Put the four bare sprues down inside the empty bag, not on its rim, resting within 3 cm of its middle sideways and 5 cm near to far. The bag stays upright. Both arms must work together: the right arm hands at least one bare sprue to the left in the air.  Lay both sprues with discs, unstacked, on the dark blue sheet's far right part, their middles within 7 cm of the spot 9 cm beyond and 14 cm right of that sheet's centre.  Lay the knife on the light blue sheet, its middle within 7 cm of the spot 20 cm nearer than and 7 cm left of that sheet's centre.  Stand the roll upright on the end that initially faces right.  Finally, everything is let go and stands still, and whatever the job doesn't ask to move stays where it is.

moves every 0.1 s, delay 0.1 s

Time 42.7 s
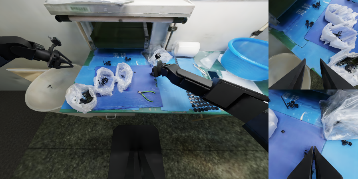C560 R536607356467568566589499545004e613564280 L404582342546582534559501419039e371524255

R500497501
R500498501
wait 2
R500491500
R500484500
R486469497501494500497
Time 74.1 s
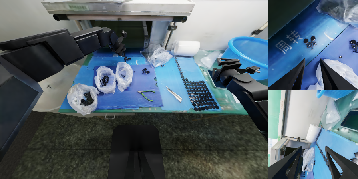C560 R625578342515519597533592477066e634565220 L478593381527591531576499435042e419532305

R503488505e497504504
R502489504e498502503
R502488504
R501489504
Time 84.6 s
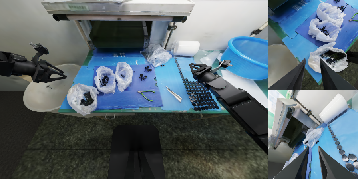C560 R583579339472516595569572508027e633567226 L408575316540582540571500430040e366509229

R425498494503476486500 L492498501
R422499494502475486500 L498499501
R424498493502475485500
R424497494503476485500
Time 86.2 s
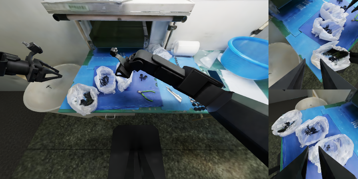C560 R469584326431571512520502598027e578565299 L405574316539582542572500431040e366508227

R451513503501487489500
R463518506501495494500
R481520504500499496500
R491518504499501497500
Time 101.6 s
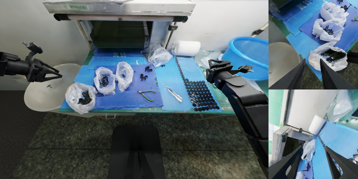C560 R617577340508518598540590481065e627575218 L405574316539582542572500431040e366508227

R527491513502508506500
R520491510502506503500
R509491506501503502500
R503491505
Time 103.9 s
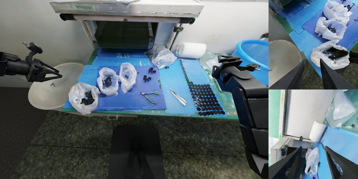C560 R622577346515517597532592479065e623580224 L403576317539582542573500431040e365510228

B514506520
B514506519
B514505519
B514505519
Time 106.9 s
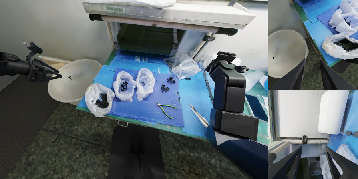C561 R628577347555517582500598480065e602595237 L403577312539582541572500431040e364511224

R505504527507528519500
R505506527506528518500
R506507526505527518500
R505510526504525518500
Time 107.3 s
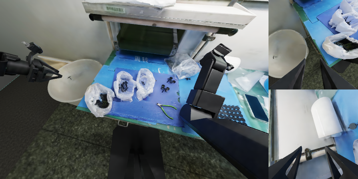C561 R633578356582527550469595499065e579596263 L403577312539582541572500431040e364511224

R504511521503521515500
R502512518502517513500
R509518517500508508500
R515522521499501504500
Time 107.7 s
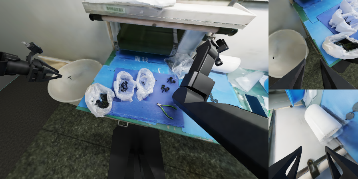C561 R636580362587538532456589514065e571589277 L403577312539582541572500431040e364511224

R515520513e508490507
R516513505
R509502502
R505496502
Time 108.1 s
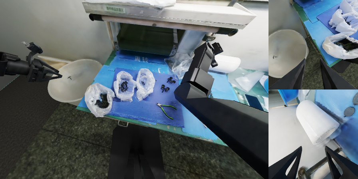C561 R640588366586541531454588513065e572586280 L403577312539582541572500431040e364511224

R504495501
R504495501
R504495501
R503495501
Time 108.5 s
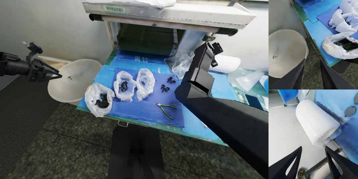C561 R640588367586541531454588512065e573586280 L403577312539582541572500431040e364511224

R502497500
hold
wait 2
R506501500500499499500
R511504500500498499500
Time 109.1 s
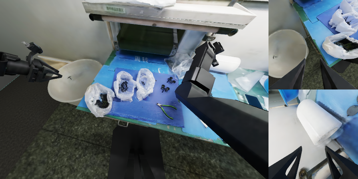C561 R641587367586541532454588513065e574585280 L403577312539582541572500431040e364511224

R518507500
R520511501499499500500
R516512504
R512508505
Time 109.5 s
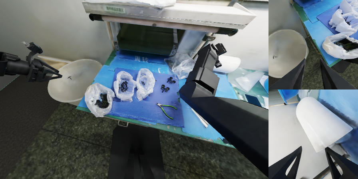C561 R649590367586539533455589512065e579584280 L403577312539582541572500431040e364511224

R506505505
R504504503
R502503502500499501460
R500501501500500501460
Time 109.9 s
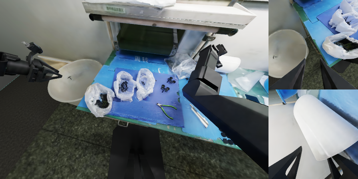C561 R651592369585540533454588510052e581583281 L403577312539582541572500431040e364511224

R501497500500500501460
R501495500501500500463
R502495500502501500463
R501496500501501500463
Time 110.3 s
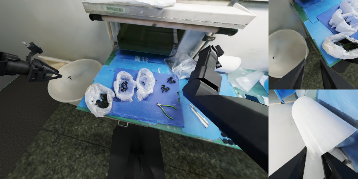C561 R651593369585541533454588510037e581582281 L403577312539582541572500431040e364511224

R501496500
R500497501
R500496501
R500497500
R500497501
R500497500
R500498501
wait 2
R501495495501497500490
R502491490502494500490
R510480476506490498490
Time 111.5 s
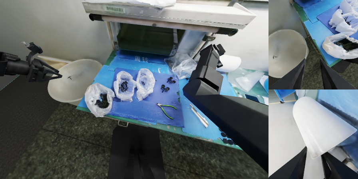C561 R651589369583541538452587510034e582584278 L403577312539582541572500431040e364511224

R515478463506487497467
R526473457507486496468
R533468458508486496468
R537471466506490499470
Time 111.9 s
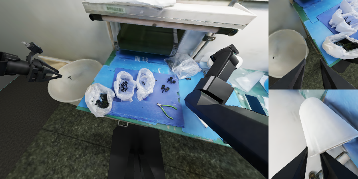C561 R656584362572538558449586506029e588591271 L404578315539582541572500430040e365512226

R534478474504493502473e523494488
R531484488501496510475e516482511
R533484495499501517476
R533481501499504519476
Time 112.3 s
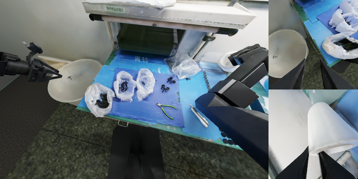C561 R669577355559546566437578503025e598586270 L404578315539582541572500430040e365512226

R528487501498504519490
R520489501498504520490
R516488500498504522490e509456532
R509489499499504523490e504457531
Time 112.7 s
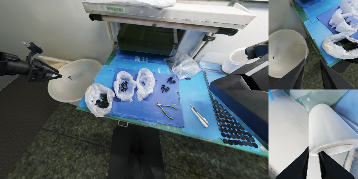C561 R678574354550563560420560503024e604573280 L404578315539582541572500430040e365512226

R502489500500505524490
R496495498501504523490
R493497496501504522490
R494500496501505522490
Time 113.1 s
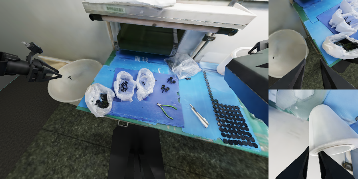C561 R677573351530579554405531508024e605559289 L404578315539582541572500430040e365512226

R494503496501505522490
R496504498502504520490
R496505500502504518490
R497506502501502511490
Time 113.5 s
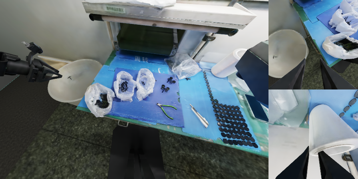C561 R675577348511585551401503516024e606551292 L404578315539582541572500430040e365512226

R497506504502500506490
R497507504
R499509502
R500507500
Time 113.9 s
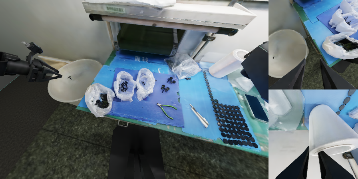C561 R675579349505585552402495518024e607550292 L404578315539582541572500430040e365512226

R500506498
R500505498
R500506498
R500506498
R500505498
R500504499
R500504499
R500504499
R499504499
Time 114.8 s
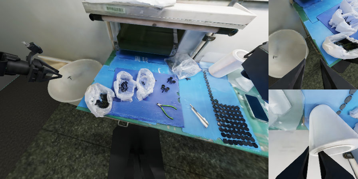C561 R675579349505584553402495518023e608550291 L404578315539582541572500430040e365512226

R498504500499499500527
R498503500499499500527
R498503500499499500524
R499501498498500500506
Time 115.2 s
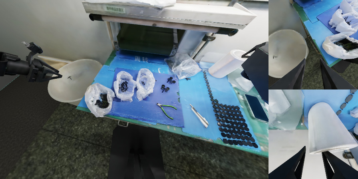C561 R675580349505584554402494517048e608550291 L404578315539582541572500430040e365512226

hold
hold
hold
R499494496
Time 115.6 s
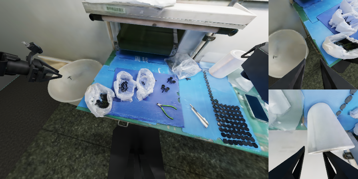C561 R675580349505584554402494517049e608550291 L404578315539582541572500430040e365512226

R498488492
R498478485
R498469481503502500500
R496469479510502499500
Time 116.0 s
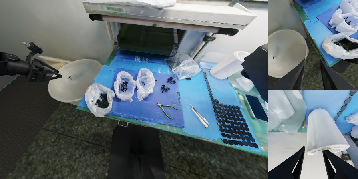C561 R675578342504587550401495516049e607549292 L404578315539582541572500430040e365512226

R495477475514502499500
R497487479511504500500
R498489488508504501500
R496490500505501501500
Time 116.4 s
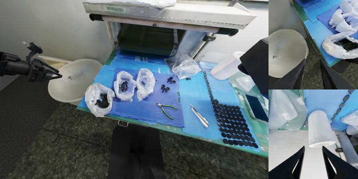C561 R674573332506580559402495517049e604547295 L404578315539582541572500430040e365512226

R495490506504500501500
R495490509504499500500
R495490508503499500500
R495491507
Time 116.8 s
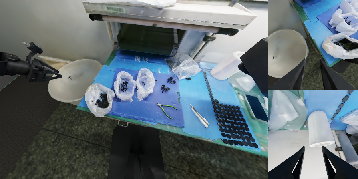C561 R674572331506579561402494517049e604547295 L404578315539582541572500430040e365512226

R496491508
R496493506
R498496503
R499497502
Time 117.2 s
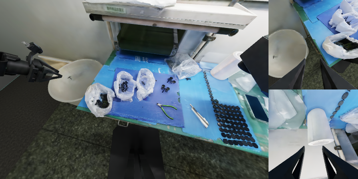C561 R673571333505578562402494517049e603546296 L404578315539582541572500430040e365512226

R500498501
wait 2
L508500500500501499500
L517500501
L538502502500504500500
L563504501500509499500
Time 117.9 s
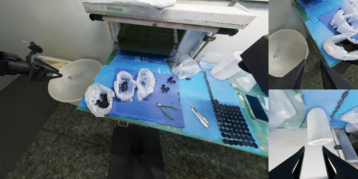C561 R673570333505578562402494516049e603546296 L406578316538582543574501432040e365513228

L581504500500512498500
L583504499500512499500
L583504498500512498500
L583504498500512498500
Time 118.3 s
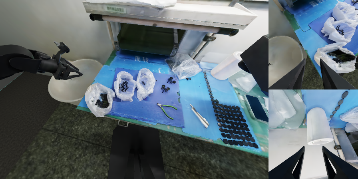C561 R673570333505578562402494516049e603546296 L432580319542582540567501426040e367519241

L581506497500512499500
L581506496500512499500
L580505496500511499500
L579505497499511498500
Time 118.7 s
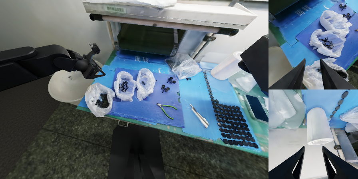C561 R673570333505578562402494516049e603546296 L465583322547581535558501418040e377529266

L578505497499511498500
L576506499500510499500
L574507501500509500500
L571508505500507500500
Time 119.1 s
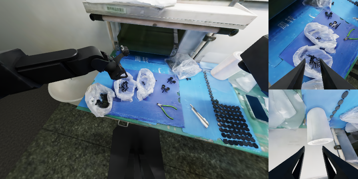C561 R673570333505578562402494516049e603546296 L496585320553581526545499411040e396539287

L570507508500506500500
L570507509500507501500
L570507510501507501500
L570506512501506501500
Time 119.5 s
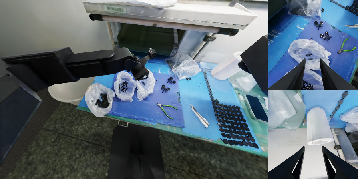C561 R673570333505578562402494516049e603546296 L524588321556580520536498407040e420544302

L566508511501505501500
L563508513501504501500
L548514513501503501500
L536519514
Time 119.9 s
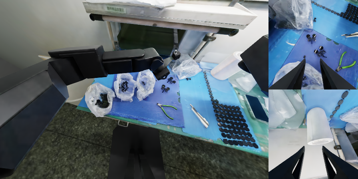C561 R673570333505578562402494516049e603546296 L547591321558580515528498404040e441546309

L519519512
L509517510
L504509505
L502506501
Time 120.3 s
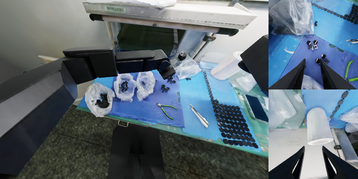C561 R673570333505578562402494516049e603546296 L555595326557580517528500404040e450546310

L501505499
L500505499
L501505499
L501505499
L501503499
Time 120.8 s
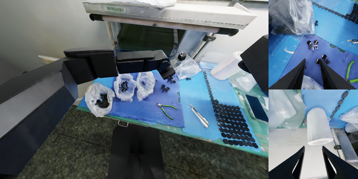C561 R673570333505578562402494516049e603546296 L555596326557580517528500404040e451547310

hold
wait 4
L503506501
L507512502
L509520503
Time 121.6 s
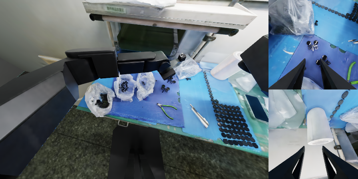C561 R673570333505578562402494516049e603546296 L556597326557580517528500404040e452548309

L511522504
L509520506
L508516506
L505510505
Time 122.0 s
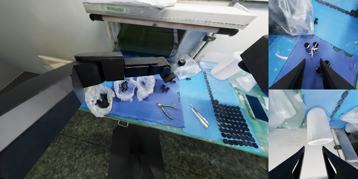C561 R673570333505578562402494516049e603546296 L561606327557580517528500404040e458551308

L503506503
L502504502
L502503502
L501502501500500500460
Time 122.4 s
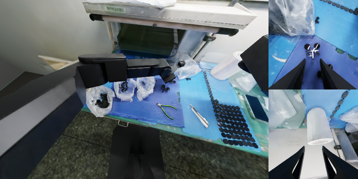C561 R673570333505578562402494516049e603546296 L562608328557581517528500404040e460552308

L500500501500500500460
L499500501500500500475
L499499501500500500495
hold
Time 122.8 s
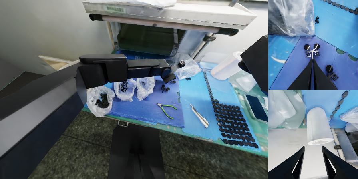C561 R673570333505578562402494516049e603546296 L562608328557580517528500404003e460552308

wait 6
L499495498
L499491495
L499490486
L498491479
L498495478
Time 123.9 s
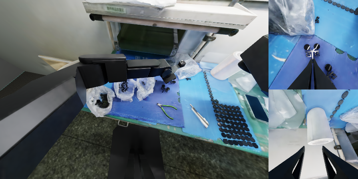C561 R673570333505578562402494516049e603546296 L562607326556581518530501405003e459553308

L499501479
L499504485
L499504490
L499501494
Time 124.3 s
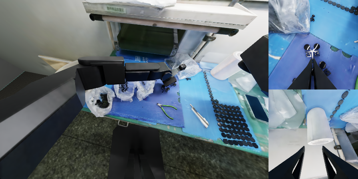C561 R673570333505578562402494516049e603546296 L561608322557581517529500404003e458554307

L499500494
L499500494
L499500494
L499500494
L499500494
L499500495
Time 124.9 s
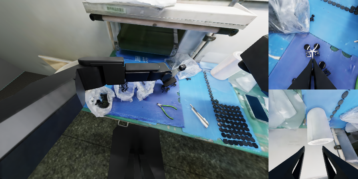C561 R673570333505578562402494516049e603546296 L561608321557580517528500404003e458554307

L499500497
hold
hold
L500500500500500500514
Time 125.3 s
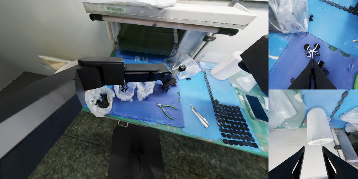C561 R673570333505578562402494516049e603546296 L561608321558580517528500404003e458554307

L500500500500500500513
L500500500500500500511
L500497502
L500497502
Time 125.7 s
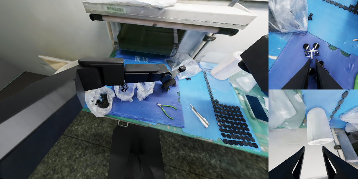C561 R673570333505578562402494516049e603546296 L561609320557580516528500404015e458555307

L501497502
L501496502
L498490501
L494485499
L487476495
L484467496
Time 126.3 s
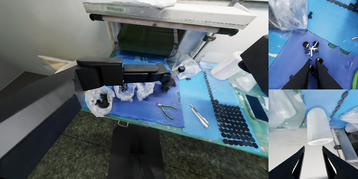C561 R673570333505578562402494516049e603546296 L558608319556582516528499404015e454554307

L477458495500499500525
L472457493500498501525
L466456488500499501515
L463457487500499501500
